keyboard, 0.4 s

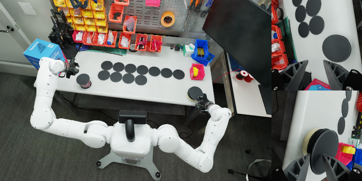R 527 1127 538, -11 71 70, -11 -71 70, 25. L -427 980 711, 19 85 50, -31 53 -79, 31. Camera 1202, 2 88 48, 100 -2 0

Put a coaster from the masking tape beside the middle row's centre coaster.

R> a1 r44 w10 x17
